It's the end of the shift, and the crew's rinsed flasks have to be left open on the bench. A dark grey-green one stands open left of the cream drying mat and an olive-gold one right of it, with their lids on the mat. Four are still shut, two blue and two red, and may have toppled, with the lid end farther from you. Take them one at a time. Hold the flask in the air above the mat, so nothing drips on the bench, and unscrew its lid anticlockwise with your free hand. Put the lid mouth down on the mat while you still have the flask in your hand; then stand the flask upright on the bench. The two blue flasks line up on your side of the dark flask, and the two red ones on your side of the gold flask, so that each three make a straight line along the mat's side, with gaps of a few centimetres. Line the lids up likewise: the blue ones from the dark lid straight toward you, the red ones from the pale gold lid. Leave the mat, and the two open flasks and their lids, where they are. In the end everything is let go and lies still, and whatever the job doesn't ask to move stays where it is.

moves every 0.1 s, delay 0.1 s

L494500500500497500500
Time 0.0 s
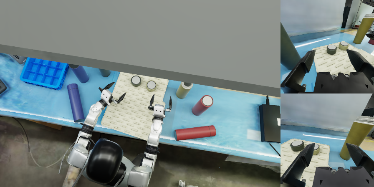C572 R534801340513507599598484488085e514804251 L478802353567512573573500432085e429803276

L488501500499494501500
L472501499498485501500
L458501500498478502500
L441499499498471503500
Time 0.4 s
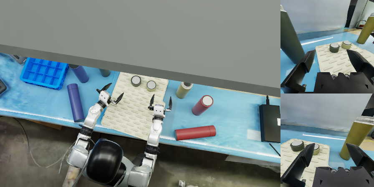C572 R534801340513507599598484488085e514804251 L470804353556514581582499443085e428804272

L431498500499467504500
L425498500500465502500
L424499501501464502500
L429502504502463501500
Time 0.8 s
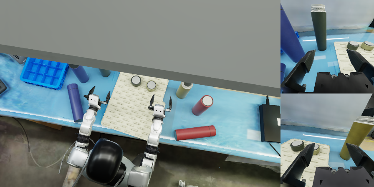C572 R534801340513507599598484488085e514804251 L447804353520516597598501480085e428805264

L434506506503463501500
L447509511504468500500
L457509516504474501500
L473508517502485501500
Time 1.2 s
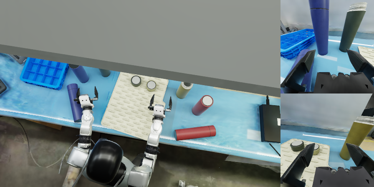C572 R534801340513507599598484488085e514804251 L428805358481512597598500519085e432806265

L484507516500492502500
L492504509500497502500
L496502504
hold
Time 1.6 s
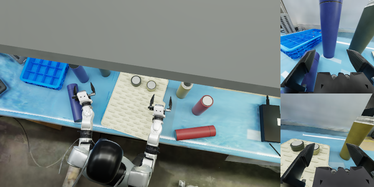C572 R534801340513507599598484488085e514804251 L424807361475512596597500526085e433805269

hold
hold
hold
hold
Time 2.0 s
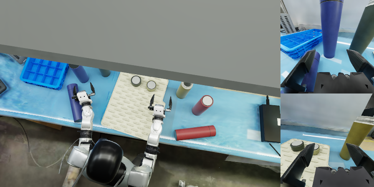C572 R534801340513507599598484488085e514804251 L423807361474511596597501526085e433805269

hold
hold
L499500508
L497500515
L492502531
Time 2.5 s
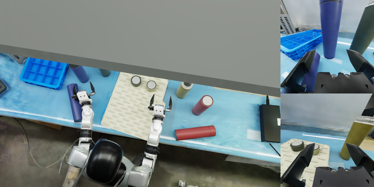C572 R534801340513507599598484488085e514804251 L423807364474510596597502526085e433804273

L488506542
L487509542
L487513534497500498500
L491512523498500498494
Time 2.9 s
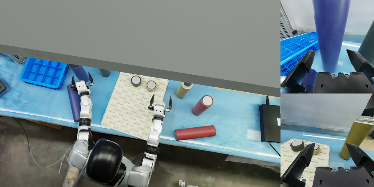C572 R534801340513507599598484488085e514804251 L420807378474510596597503525085e432797286

L493509516498500498494
L497507507499500499460
L498504503499500499460
L500500501500500499460
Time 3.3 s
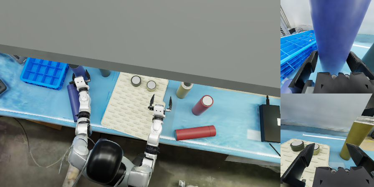C572 R534801340513507599598484488085e514804251 L418809382474511596597502526062e432792293

L500499501500500499460
L500499501500500499460
L500499501500500499460
R494496498500497502500 L500493501
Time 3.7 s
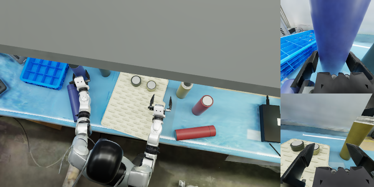C572 R534801340513507599598484488085e514804251 L418809382475512596597502525062e432792293

R488491496499494504500 L500487501
R470479490499485510500 L506478496501502501490
R457470486499478515500 L511470492503504501490
R443462480499473518500 L524465484506509503490
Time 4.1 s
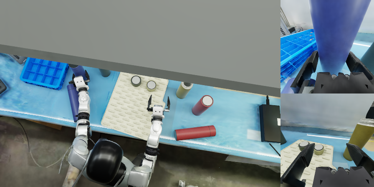C572 R526795337499508600600493502085e514804250 L419807380476515596597503524062e431796288

R438458476499472518500 L533464478508512504490
R439459476500476515500 L549468470509518507490
R442462476501479512500 L559468466511522508490
R458474482500486508500 L568473467513525510490
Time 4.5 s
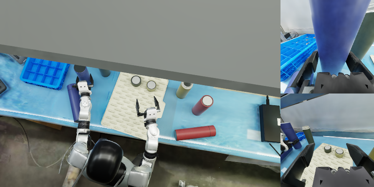C572 R506781330469504595595511530085e513804252 L432800370493509599599508507062e430802279

R471483487500491505500 L572477470514526512490
R486494494499496502500 L575484478516527515490
R494499497 L577489482518527516490
R498501500 L577496489520525518490
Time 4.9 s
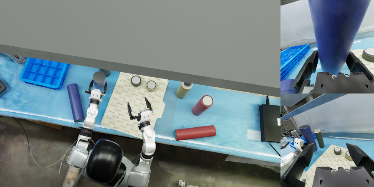C572 R499777327462503593592514537085e510803255 L457796362524495597594525478062e431803274

R498500500 L578499493521523519490
R498500500 L570498494522519518490
R498501500 L562499492521515517490
L544498492516510512490
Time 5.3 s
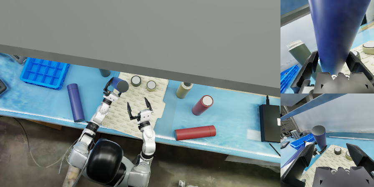C572 R499777327462503592592514537085e510803255 L481797360549482586578552466062e434801281

L530497492511507507490
L515496494506503502490
L508494497504501499490
L504492499503500498490
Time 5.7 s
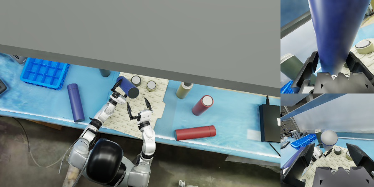C572 R499776327462503592592514538085e510803255 L488798358555480581572561466062e437799285

L502492500502501498490
L502491499502501497490
L502491499502501497490
L502492500
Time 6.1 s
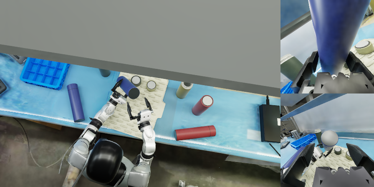C572 R499777327462503592592515537085e510803255 L489798358556479580572561466062e437799285

L501495500
L500497500
hold
hold
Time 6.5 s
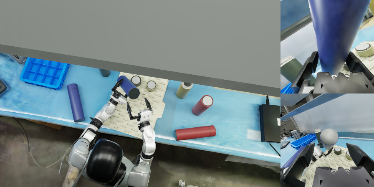C572 R499777327462503592592515537085e510803256 L489796358555477580572561467062e437798286

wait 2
R496501507
R491503513
R487503525
R487501532
R490500529500501499493
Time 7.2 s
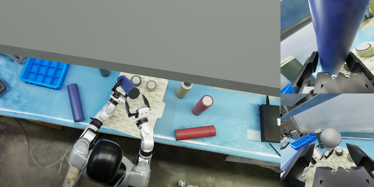C572 R495777334461503592591515538085e509802258 L489796358555477580572561467062e437798286

R493501522500501499493
R497501512500501500460
R498499506501501500460
R499498502501500500460
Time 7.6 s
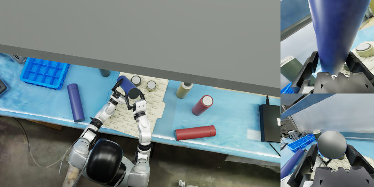C572 R494779339463504593592516536061e508801261 L489796358555477580573561467062e437799285

R498497500501500499460
R498497500501499499460
R499497500501500499460
R498496499503496497490 L501501499499502502490
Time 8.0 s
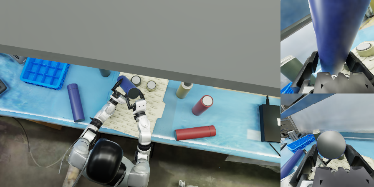C572 R494779339462503593592515537061e509800261 L489796358555477580573561468062e437799285

R498496499504494495490 L501501499498503503490
R497494497508486489490 L502502498497507506490
R497494497511481484490 L502504498495510508490
R496493495514475480490 L502504497494513510490
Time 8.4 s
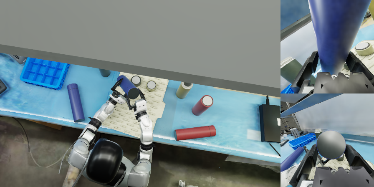C572 R494778339451503587587502549061e514799261 L489796357561482577567564462062e435798286

R496492495516473479490 L501506497493513511490
R496491494516473479490 L501506497492513511490
R496491494516473479490 L501506497492513511490
R497488493515476482490 L501505499493511510490
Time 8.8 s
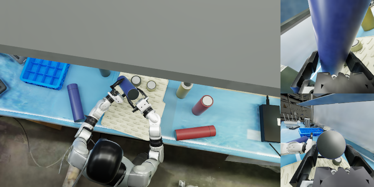C572 R494778338428508569565473571061e525794263 L489797356574496567551568448062e431796288

R498488493513478484490 L501506499494509508490
R500486492511482487490 L501506500494507507490
R501485491510484489490 L500507500494507506490
R502484490508487492490 L501504500495506505490
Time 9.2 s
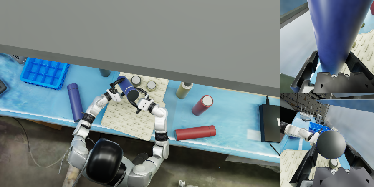C572 R494776336416516551540455580061e530787267 L489798355581506559539569439063e429794290

R504482490507490494490 L501502500496505504490
R504480491506492496490 L499502501497502503490
R504478491506494498490 L497503503497501502490
R503481493505496501490 L494505505498499502490
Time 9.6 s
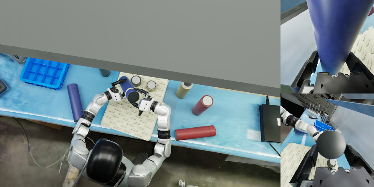C572 R495775334413523544528450582061e531784268 L491797353585508552533569436062e429793292

R502482495505497502490 L493507506497497502490
R501483497505498503490 L491508508497496502490
R501483497505498503490 L491508508497496502490
R501484497505498503490 L491508508497496502490
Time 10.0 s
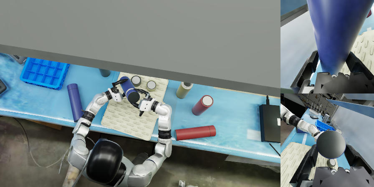C572 R495774333413523543527449582061e532783269 L492796353586508551532569435062e429792292

R501484497504498503490 L491509508497496502490
R501486498504499502490 L490509508497496503490
R501491500 L490510508496496503490
R503502504 L496501503
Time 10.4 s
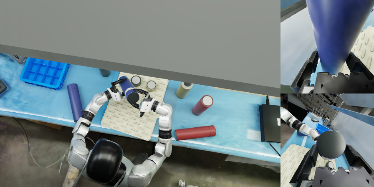C572 R494769332410518541525446580061e532783269 L490799354584512552531569434062e429792292

R504505503498502499490 L497498503
R503505503 L497497503
R503504502 L497498502
R501503501 L498499502
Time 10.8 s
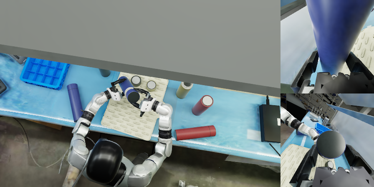C572 R495770333411519542527446580061e532783269 L490799355584512553532568434062e429792292

hold
hold
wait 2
R505505498496501501490 L495499501498500498490
R511509496493502502490 L490498503495500496490
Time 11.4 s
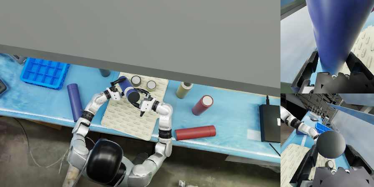C572 R495771333412520542527447581061e532783268 L489799355583512554533567434062e429792292

R514525499486505503490 L482496505487501491490
R513536504481507503490 L476496507480502487490
R505555515475513500490 L473494508477501484490
R498571525470518497490 L476491507477501482490
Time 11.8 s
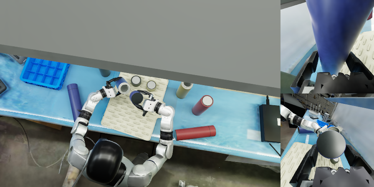C572 R500782334415527545535465587061e532784268 L481798358585512551540548422062e427791293

R488578530469522493490 L483492505483501485490
R484579531468523490490 L488494504487501489490
R482574528470523488490 L495496501494501495490
R483573525471523487490 L498497500498501498490
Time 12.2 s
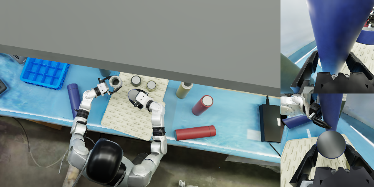C572 R493807344430551550555493583061e524785273 L476796359586508550546527416062e427791293

R491562516479517490490 L501498499
R497553507486511492490 L501499499
R503537502494505496490 L502499499
R499524500 L502498499
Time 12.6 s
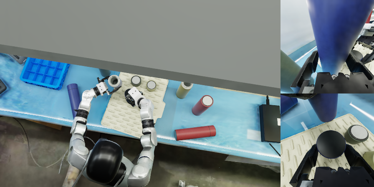C572 R490825347444567548568504574061e514782279 L476796359586508550546527415062e426791293

R499512501 L494497499498498500490
R497504501 L486497499496494500490
R497499501 L464497499490485498490
R497498501 L447498500486478497490
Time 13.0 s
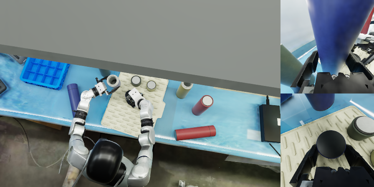C572 R491828347444568548568504573061e512781280 L471795359583511555552523418062e422792289

R496498501501499499515 L439502505485472495490
R497499501501499499515 L441505511486469494490
R499493499501499499513 L453514518489467493490
R500488497 L462520522491466494490
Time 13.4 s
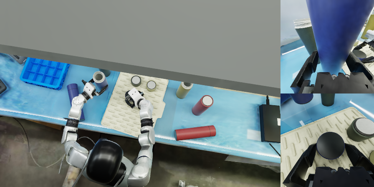C572 R490827348445567549568503573075e513782280 L451797363559517579579507439062e416795282

R503478494 L478528517494475496490
R505473492 L484532511496483500490
R512469490503505501509 L491527505499492502490
R517468488506509502509 L496522502500497502490
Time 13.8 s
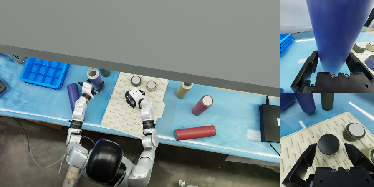C572 R493819346446568550569501573078e518785275 L446806368540519590591498460062e420798280

R529466486512517504506 L499512500
R539463485516522504500 L501507499
R553462481519528504500 L501503498
R563461478520532503500 L501503498
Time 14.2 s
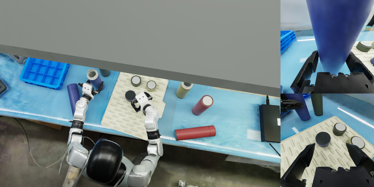C572 R506810340458557571584494554084e523793265 L445808368539519590592498461062e421798280

R571465474520535503500 L501503498
R574469472519536502500 L501503498
R576476469517537501500 L501503498
R577482466515537501500 L501503499
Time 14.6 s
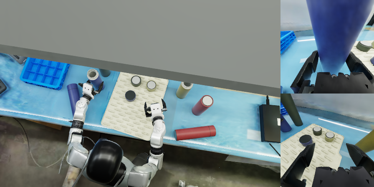C572 R529801330491538592599491513084e521801252 L445809368539519590592500460062e421798280

R577491463513538501500 L500502499
R576498461512538501500
R574508460511539500500
R573515460510539500500
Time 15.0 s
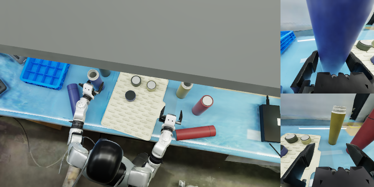C572 R554800318533524591594495468084e515805245 L445809368539519590592500460062e421798280

R562522470507532501500
R552523480505526500500
R535519494502515500500
R523514504500507500500
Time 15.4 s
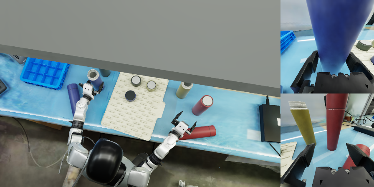C572 R572806312561517577579500438084e511806246 L445809368539519590592500460062e421798280

R511508504
R504506501
R500504498
R499503499
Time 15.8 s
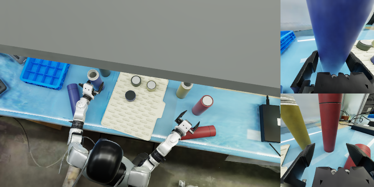C572 R575807313562518576577500437084e513805248 L445809368539520590592500460062e421798280

R499503499
R499503499
R499502499
hold
hold
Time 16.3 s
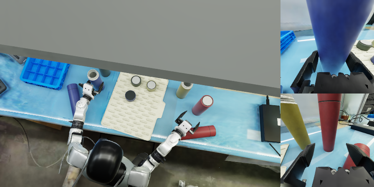C572 R575808313562518576577499437084e513805248 L445809368539520590592500460062e421799280

hold
hold
hold
R505502505 L500500500500500500524
R509503510 L500500500500500500524
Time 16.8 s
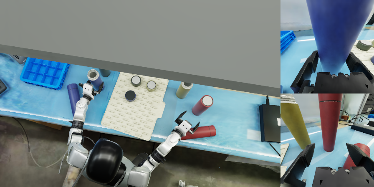C572 R575808313562518576578499437084e514804249 L445809368539519590592500460064e421799280

R520507523 L500500500500500500520
R529509531
R531512531
R526514526
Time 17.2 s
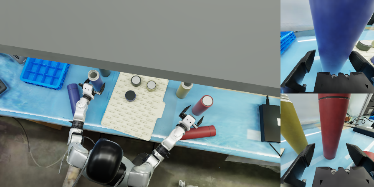C572 R583809323562517577578498437084e520800256 L445809368539519590592500460084e421799280

R517512518500501502494
R513509512500501501494
R506506506500500501460
R503502503500500500460
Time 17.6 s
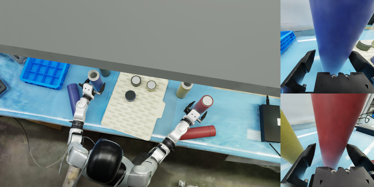C572 R588812328562519576577498437065e526794262 L445809368539519590592500460084e421799280

R500499502501500500460
R500499502501500500460
R500499502500500500460
R500499502500500501460
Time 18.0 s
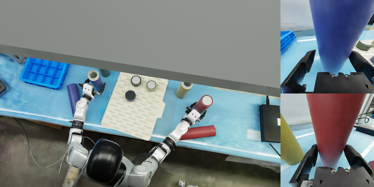C572 R589812328562518576577498437062e527794262 L445809368539519590592500460084e421799279

R500491501 L497499493
R500484501 L494498487
R494471501501493496490 L489495477
R490460503502486490490 L486492471
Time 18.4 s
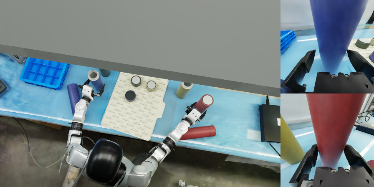C572 R588811328561522576578498438062e527795260 L444810364540521589591501459084e418799275

R477456501502477484490 L488484464502505502500
R467458498501471480490 L492477461503511504500
R449465495501466478490 L505469454505522509500
R438469495502464477490 L515466448506530511500
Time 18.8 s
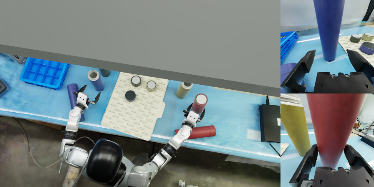C572 R579802325538516591592481465062e527798252 L440805350548522585586508449084e410797265

R426475499503464477490 L531466449509535512500
R420479503503465477490 L541469454511535510500
R417485512502465477490 L550470466514535508500
R419491518501465477490 L553474475515536508500
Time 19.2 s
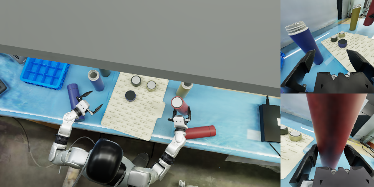C572 R554798326500512599591458505062e527800244 L454793333577521560555525420084e404792265

R422497526501465477490 L553475486517536507500
R424501530500466477490 L550477492516535507500
R433505532499469479490 L548479497515534507500
R441507530499471481490 L547480499515534508500
